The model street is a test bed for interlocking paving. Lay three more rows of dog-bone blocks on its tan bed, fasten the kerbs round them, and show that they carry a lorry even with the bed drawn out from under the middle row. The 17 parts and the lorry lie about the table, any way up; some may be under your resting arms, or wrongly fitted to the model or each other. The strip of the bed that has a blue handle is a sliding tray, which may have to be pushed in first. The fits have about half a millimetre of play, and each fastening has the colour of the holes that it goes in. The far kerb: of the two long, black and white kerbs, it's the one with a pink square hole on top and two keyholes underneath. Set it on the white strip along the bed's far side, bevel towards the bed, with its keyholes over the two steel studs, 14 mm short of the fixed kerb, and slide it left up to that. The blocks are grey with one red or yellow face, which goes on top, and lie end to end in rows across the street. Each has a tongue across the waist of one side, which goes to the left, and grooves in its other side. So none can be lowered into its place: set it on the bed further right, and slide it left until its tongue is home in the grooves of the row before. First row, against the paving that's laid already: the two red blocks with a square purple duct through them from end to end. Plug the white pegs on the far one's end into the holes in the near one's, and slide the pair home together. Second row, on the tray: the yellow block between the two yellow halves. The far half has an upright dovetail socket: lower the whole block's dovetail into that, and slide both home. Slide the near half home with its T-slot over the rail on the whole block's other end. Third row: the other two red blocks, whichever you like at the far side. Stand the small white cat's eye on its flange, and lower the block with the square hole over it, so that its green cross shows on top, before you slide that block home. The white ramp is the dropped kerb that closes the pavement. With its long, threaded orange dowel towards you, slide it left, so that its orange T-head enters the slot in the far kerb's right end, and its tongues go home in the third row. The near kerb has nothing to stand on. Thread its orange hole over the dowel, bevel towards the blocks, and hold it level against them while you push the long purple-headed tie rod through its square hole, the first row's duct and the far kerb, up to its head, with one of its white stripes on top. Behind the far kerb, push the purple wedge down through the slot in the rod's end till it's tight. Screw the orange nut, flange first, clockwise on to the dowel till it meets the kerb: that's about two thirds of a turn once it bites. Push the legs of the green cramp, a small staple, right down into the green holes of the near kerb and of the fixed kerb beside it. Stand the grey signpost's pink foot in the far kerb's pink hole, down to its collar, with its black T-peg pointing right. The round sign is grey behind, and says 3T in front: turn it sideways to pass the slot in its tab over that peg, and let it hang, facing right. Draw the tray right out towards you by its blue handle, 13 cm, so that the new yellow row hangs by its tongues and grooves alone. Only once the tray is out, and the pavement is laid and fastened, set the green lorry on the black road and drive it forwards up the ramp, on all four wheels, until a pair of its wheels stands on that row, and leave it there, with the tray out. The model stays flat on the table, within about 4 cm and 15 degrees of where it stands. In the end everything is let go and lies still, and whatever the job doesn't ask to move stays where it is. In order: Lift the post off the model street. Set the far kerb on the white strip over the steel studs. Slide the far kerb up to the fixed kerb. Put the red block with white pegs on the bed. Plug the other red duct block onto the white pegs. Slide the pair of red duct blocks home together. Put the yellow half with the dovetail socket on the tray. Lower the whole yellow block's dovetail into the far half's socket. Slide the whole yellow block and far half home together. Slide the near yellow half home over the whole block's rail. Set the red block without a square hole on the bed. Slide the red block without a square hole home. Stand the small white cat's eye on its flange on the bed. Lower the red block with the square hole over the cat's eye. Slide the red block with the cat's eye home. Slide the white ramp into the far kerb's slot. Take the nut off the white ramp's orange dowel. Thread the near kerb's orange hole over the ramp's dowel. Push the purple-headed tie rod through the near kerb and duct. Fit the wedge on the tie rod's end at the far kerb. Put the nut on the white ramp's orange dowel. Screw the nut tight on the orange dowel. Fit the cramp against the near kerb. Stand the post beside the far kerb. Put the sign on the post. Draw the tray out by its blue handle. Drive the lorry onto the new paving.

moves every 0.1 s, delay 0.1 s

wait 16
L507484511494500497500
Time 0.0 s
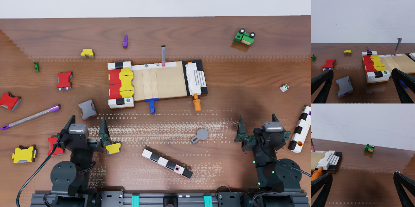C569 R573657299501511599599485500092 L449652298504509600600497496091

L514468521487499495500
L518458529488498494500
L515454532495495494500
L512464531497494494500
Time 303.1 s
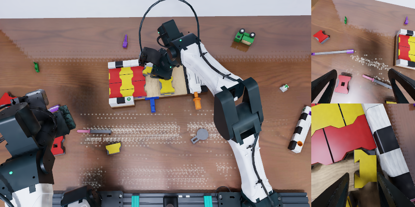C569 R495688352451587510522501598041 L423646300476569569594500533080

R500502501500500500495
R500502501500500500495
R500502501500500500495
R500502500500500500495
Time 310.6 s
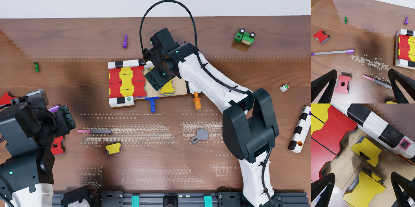C569 R501682345476593529577500564084 L423646300476569569594500533080

R514485490507532501500
R515485491508531502500
R514485491509528502500
R513484492509525502500
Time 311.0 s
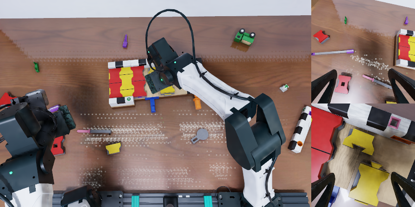C569 R503683342483592536591500542084 L423646300476569569594500533080

R512484493509523502500
R512484493509521502500
R512484493509521502500
R511483494508517502500
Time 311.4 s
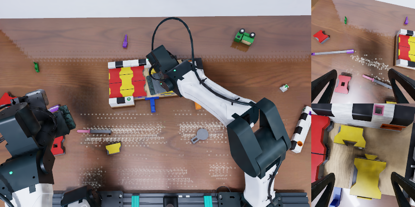C569 R505684340489590542597501524084 L423646300476569569594500533080

R508483496508513501500
R507482498507509500500
R506483498507506499500
R505483498507505499500
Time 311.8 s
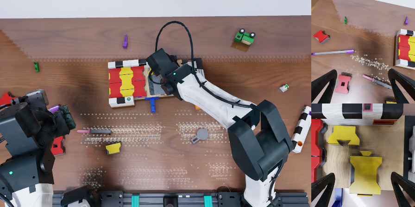C569 R507683339492589544599502514084 L423646300476569569594500533080

R505483498507504499500
R504483497506503499500
R505483497506503499500
R505483498506503499500
R504483498506503499500
R504483498506503499500
R504483498506503499500
R504483498506503499500
R504483498506503499500
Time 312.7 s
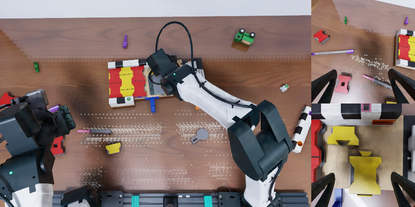C569 R507683339493589545599501513084 L423646300476569569594500533080

R504485498505503500500
R504491499504502500500
R503498500
R502502499
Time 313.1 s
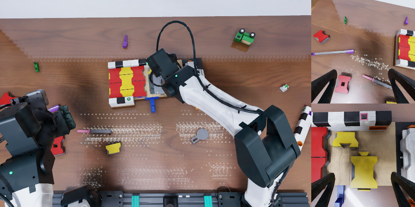C569 R507679338493587549599501512084 L423646300476569569594500533080

R502502500
R501502499
R501502499
R501502499
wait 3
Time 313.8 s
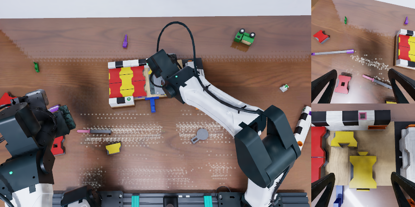C569 R508679338494587549599501511084 L423646300476569569594500533080

hold
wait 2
R500508506501501500500
R500514510502501501500
R502520511
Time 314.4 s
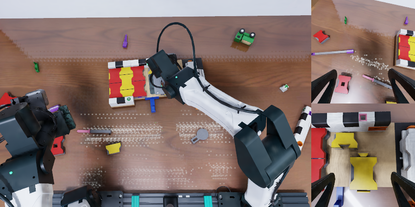C569 R507679340493585552599502511084 L423646300476569569594500533080

R505526508498502498500
R505530507497501497500
R506533506496501496500
R507532505496501496500
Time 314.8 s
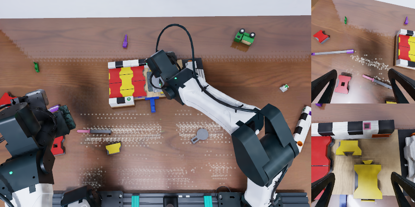C569 R505680342491583555599504511084 L423646300476569569594500533080

R508530505496501496500
R508530506496501496500
R508530506495501496500
R509530506495501496500
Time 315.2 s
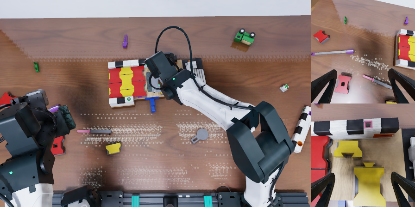C569 R505683343491583555599504511084 L423646300476569569594500533080

R508525506496501497500
R506520506497501498500
R506518505497500498500
R506519504497500497500
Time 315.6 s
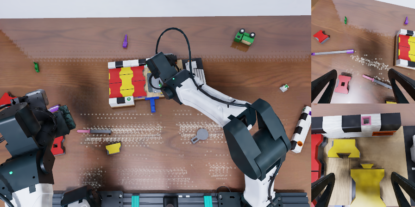C569 R505685344492583554599503510084 L423646300476569569594500533080

R506519503497500497500
R506519503496500497500
R506519503496500497500
R506519503496500497500
R506519503496500497500
R506519503496500497500
R506519503496500497500
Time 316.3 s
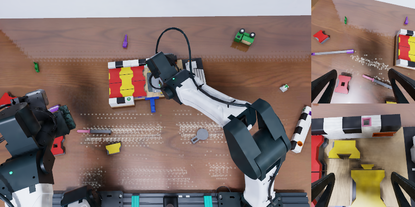C569 R505685344492583555599503510084 L423646300476569569594500533080

R505515503497500498500
R502506502
R499499502
R498498502
